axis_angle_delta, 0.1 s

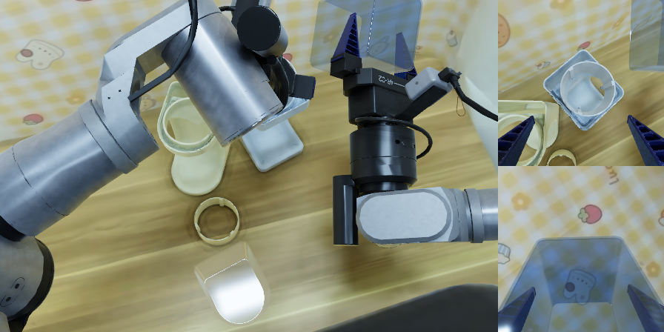R 507 -290 304, 91 -35 21, -20 -82 -53, 96. L 493 -99 281, 45 -32 -83, -49 -87 7, 103. Camera 155 24 867, 34 -11 -93, -31 -95 0

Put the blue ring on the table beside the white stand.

right position: -0.5 -0.9 -0.3; rotation: 0.79 -0.55 -0.28 1.9; gripper: 7.8
left position: -0.4 -0.4 -0.3; rotation: 0.72 -0.49 -0.48 2.0
